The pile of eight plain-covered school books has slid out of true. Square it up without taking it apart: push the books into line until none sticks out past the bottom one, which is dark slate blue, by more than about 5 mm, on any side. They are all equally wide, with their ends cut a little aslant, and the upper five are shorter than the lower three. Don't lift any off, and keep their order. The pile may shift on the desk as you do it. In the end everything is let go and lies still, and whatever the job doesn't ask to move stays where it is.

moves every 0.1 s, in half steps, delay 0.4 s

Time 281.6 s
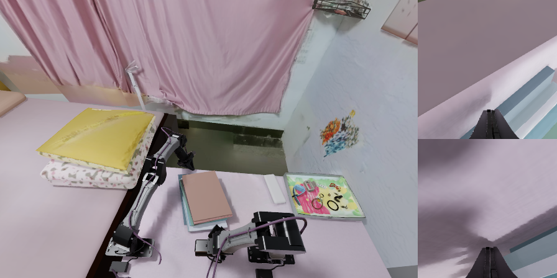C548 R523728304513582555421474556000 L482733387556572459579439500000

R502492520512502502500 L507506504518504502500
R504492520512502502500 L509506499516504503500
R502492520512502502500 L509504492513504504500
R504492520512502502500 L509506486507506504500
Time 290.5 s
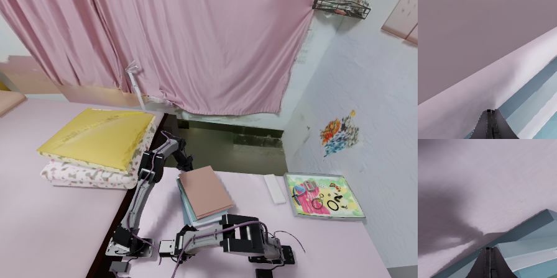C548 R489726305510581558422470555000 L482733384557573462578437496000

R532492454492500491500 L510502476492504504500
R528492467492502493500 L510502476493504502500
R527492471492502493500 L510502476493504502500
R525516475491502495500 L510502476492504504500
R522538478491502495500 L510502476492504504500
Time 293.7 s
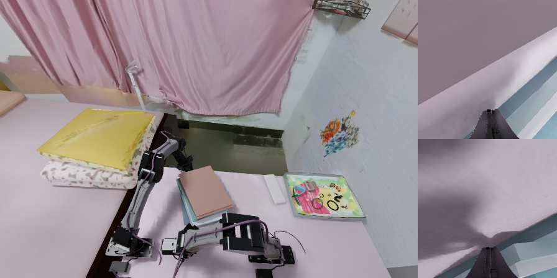C548 R492727305514581557421474556000 L482733384557573463578437496000

R483494539518504508500 L510502476492504504500
R478486558530506512500 L510502476493504502500
R476478572535506514500 L510502476493504502500
R472470583541508516500 L510502476493504502500
R469472585541508516500 L510502476492504504500
R468472588541508516500 L510502476492504504500
R465470592541508516500 L510502476492504504500
R464470595541508516500 L510502476493504502500
R464470595541508516500 L510508459485506506500
R464470593540508513500 L510516444478508509500
R467468590542506514500 L510516444480508510500
R470466589542506512500 L510516446480508510500
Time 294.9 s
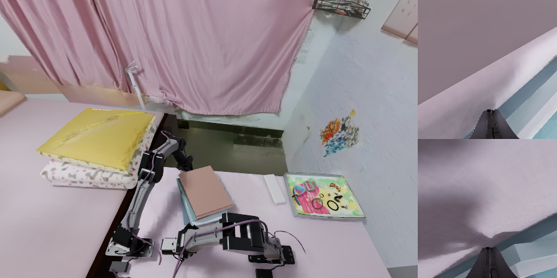C548 R492727306513581557422474556000 L482733384557573462578437496000

R473466586542506514500 L510516446480508510500
R473466586542508514500 L510514446480508508500
R473466586542508514500 L510514446480508510500
R473466586542508514500 L510516446480508510500
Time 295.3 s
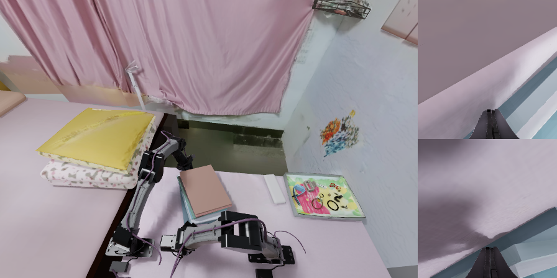C548 R490727308513581558422472556000 L482733384557573462578437496000

R479478563530506510500 L507510473489506507500
R483486543523504506500 L504506495497504503500
R488492530518502504500 L503504510502502501500
R488492530518502504500 L504504512
R492496518514502503500 L505502510
R495500509510502501500 L505504510
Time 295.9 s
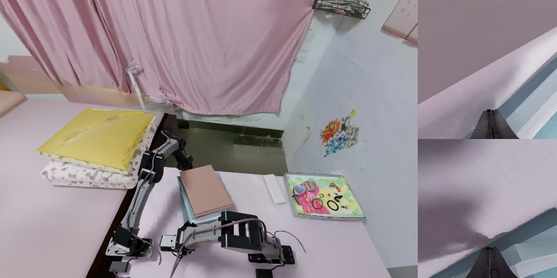C548 R490727308513581558422472556000 L482733384555574462579439495000

R497502501506502500500 L505504510506500496500
R497506497504500499500 L505504510506500496500
R499508491503500499500 L505504510506500496500
R501510485499500497500 L505504510506500496500
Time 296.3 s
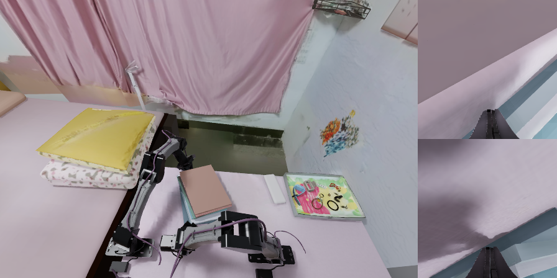C548 R490727308513581558422472556000 L482733384555574461579439496000

R502512482 L505504510506500496500
R504512476495500496500 L505504510506500496500
R505514474495498496500 L505502510506498496500
R506514477495498496500 L505504510
R506514477496500494500 L505504510
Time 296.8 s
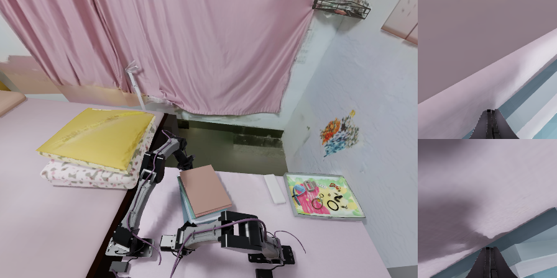C548 R490727308513581558422472556000 L482733384555574461579439496000

R506514477495500496500 L503504510
R505514479495498496500 L503504510506502500500
R505514479494498494500 L503504510506502500500
R505514479494498494500 L503502510506502502500
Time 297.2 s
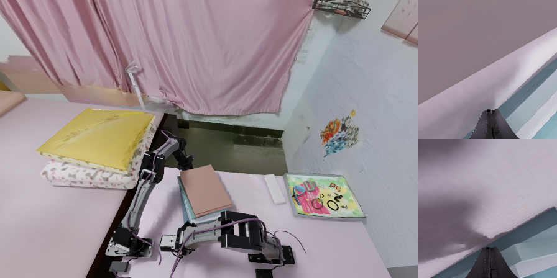C548 R490727308513581558423472557000 L482733384556573461578438497000

R505512479494498494500 L503502510506500502500
R506510481495500496500 L503502510
R506504487 L501502509
R504502493 L499502508
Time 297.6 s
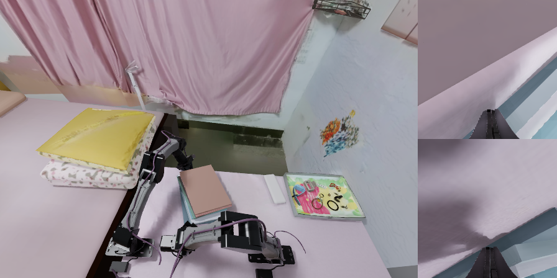C548 R490728308513581558422472556000 L482733384557572461578437497000

R505502497 L499502508
L496502507
L494502506
L494502506
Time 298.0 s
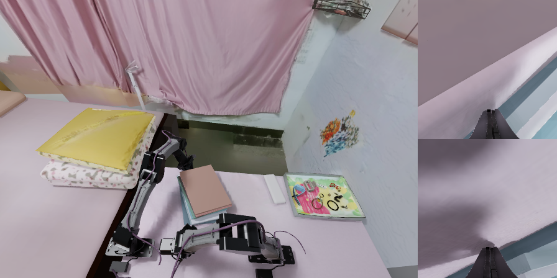C548 R490729306514581557422474557000 L483733384556573461578437495000

L494502506
R505502491 L493502515
R506502483 L490502522
R508472482496490492500 L491490520
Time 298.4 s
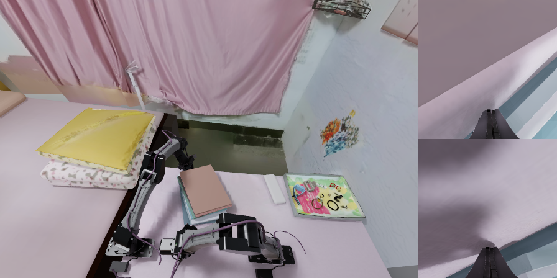C548 R490729306514581557422474557000 L483733385556573462578438495000

R511442485494482485500 L490478505495498503500
R510414489493476483500 L487464496490498503500
R511390498492474487500 L488454492489496502500
R516380503491476489500 L489452490489494502500
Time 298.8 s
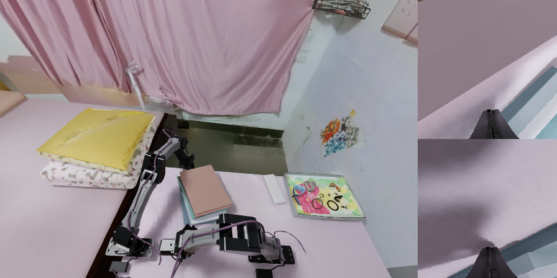C548 R491729304515581556422475557000 L484733389556575465578438492000

R529384508490476486500 L487456483485492506500
R525416508494482487500 L487468481485494506500
R539426517489490488500 L490456486490492505500
R547428524487496489500 L494450485490492503500
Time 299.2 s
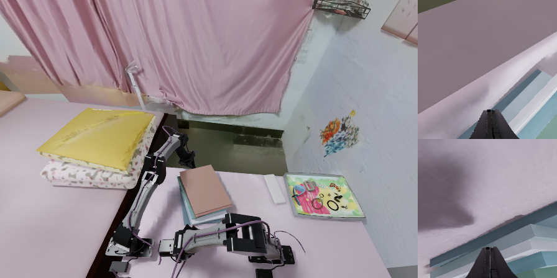C548 R493718302516583553415484550000 L484728391556576466578438491000

R557416530484500492500 L495444484490490505500
R541428522488498498500 L496442486492492504500
R547436522484506503500 L499428485495492503500
R557446526480516504500 L501410485497490503500
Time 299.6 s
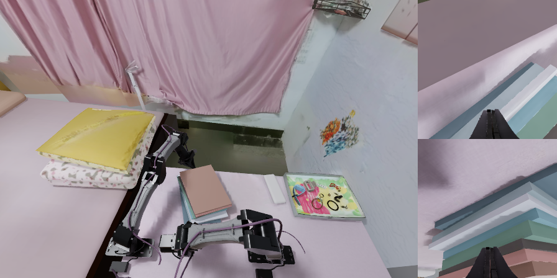C548 R498708304519585549412493547000 L483726390555576465580441496000

R553456524480516504500 L500410487499490502500
R557462526480524508500 L503404480496488505500
R556470521477526511500 L505406472494486506500
R542480512492562523500 L506408464491484508500
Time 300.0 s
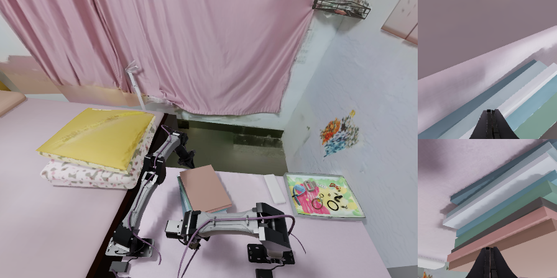C548 R505699307522589540415498552000 L483724388553576464582443502000

R530486506509596530500 L505406460490482509500
R512490496522624535500 L505406460493482508500
R506492496530640537500 L506408464497480509500
R504492499535650541500 L503416459497478509500
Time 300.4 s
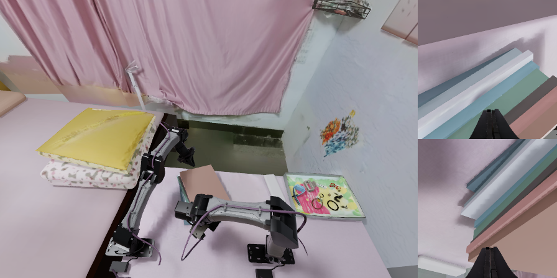C548 R513695313524594526427500568000 L484715386553578466584446507000

R504492501537654542500 L503420459497478509500
R504492501538658543500 L500424456497478508500
R501490503538658543500 L500428456498476506500
R501490503538660543500 L498434451498476506500
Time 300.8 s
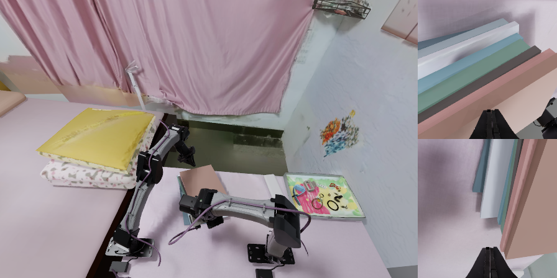C548 R513695311524595522481483597000 L485705380550580467586452517000

R501490503538660543500 L498438449498476506500
R501490504540660543500 L496442448498476506500
R501490504540660543500 L495448446498476506500
R516490514525630534500 L491454444498476506500
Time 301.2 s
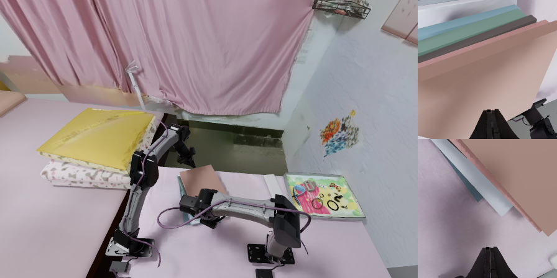C548 R512695311524595520554470578000 L485698372549581468587458527000

R531490521509600529500 L489458444499476504500
R540490526496576524500 L488464443499476504500
R541490529492564525500 L488468443499476504500
R534494524490554524500 L485474444499478504500
